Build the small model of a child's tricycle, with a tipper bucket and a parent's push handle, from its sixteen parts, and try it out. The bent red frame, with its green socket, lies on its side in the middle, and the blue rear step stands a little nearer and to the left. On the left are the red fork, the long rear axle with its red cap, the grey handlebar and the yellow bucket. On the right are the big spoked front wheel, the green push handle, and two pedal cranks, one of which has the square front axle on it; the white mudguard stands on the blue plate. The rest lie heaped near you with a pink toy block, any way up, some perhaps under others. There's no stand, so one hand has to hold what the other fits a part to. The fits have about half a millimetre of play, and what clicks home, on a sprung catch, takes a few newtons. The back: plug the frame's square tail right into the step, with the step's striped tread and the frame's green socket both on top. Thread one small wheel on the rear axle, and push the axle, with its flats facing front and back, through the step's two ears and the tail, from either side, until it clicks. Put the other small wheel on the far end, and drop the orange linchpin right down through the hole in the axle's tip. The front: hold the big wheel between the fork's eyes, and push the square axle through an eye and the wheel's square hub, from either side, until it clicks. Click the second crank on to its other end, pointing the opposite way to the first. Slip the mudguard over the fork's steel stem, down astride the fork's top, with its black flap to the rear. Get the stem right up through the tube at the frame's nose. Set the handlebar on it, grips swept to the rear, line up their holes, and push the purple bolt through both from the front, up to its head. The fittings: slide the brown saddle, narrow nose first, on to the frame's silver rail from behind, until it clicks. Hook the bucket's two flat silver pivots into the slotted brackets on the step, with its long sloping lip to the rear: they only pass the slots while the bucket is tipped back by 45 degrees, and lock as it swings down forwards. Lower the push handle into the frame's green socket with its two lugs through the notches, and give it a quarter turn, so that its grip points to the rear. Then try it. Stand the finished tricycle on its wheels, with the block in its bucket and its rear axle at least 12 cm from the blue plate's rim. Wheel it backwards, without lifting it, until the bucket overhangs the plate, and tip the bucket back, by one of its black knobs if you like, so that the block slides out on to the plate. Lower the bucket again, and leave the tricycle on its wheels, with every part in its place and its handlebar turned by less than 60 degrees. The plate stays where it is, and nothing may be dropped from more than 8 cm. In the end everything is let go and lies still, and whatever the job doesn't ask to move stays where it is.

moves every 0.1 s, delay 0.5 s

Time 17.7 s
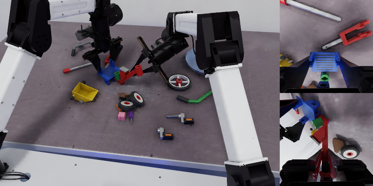C541 R490617410416548474554567449014 L465629433499600501568500573066

hold
hold
R501499500500500499516 L500500501501500500516
R501500500500500499516 L500500501501500500516
R501500500500500500512 L500500501500500500511
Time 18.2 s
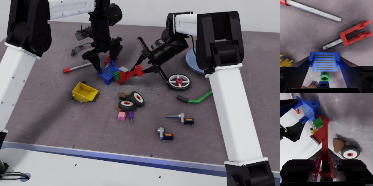C541 R489617410416548475554567449014 L465629433499600500568500573066

R501502500
R501502500
R501502500 L498501499
R501502500
R501503500
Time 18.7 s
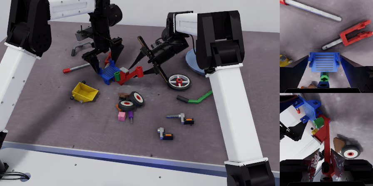C541 R489616410416547475553568450027 L465629434500600501568500573080

R501503500
R501502500
hold
hold
hold
